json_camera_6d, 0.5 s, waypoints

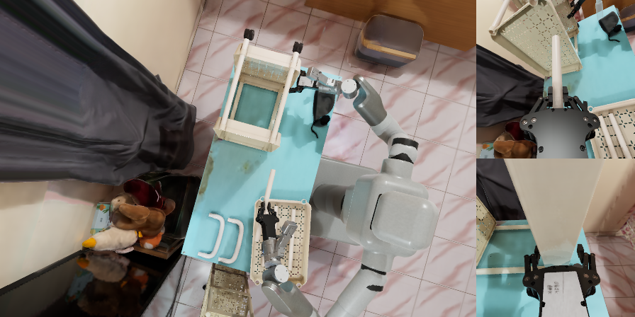R 221 -338 1498, -89 -24 39, 28 -96 4, 69. L 104 178 1311, -8 -87 48, 85 19 48, 18. Camera 1648, -1 -5 -100
{"right": {"position": [0.221, -0.338, 1.498], "rotation": [-0.360, -0.146, -0.922, 0.281, -0.959, 0.042], "gripper": 0.069}, "left": {"position": [0.104, 0.178, 1.311], "rotation": [0.516, -0.449, -0.729, 0.853, 0.194, 0.484], "gripper": 0.018}}

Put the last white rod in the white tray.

{"right": {"position": [0.262, -0.325, 1.474], "rotation": [-0.360, -0.147, -0.921, 0.278, -0.959, 0.045], "gripper": 0.070}, "left": {"position": [0.156, 0.272, 1.429], "rotation": [0.312, -0.520, -0.795, 0.950, 0.140, 0.281], "gripper": 0.005}}
